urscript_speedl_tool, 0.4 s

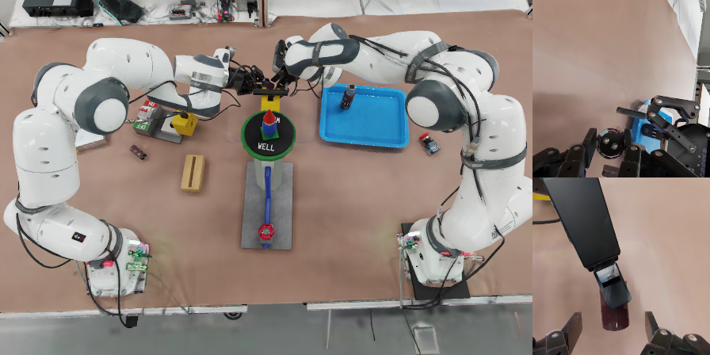R 8 1024 768, -55 83 5, 12 2 99, 66. L -24 1006 771, 78 57 25, 54 -82 18, 29. Camera 1120, -2 93 37, 100 2 0

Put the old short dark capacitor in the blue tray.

speedl(in_tool([0.002, 0.000, 0.000, 0.00, 0.00, 0.00]), a=5) # right
rq_move(54) # right
speedl(in_tool([0.000, 0.000, 0.000, 0.00, 0.00, 0.01]), a=5) # left
rq_move(255) # left
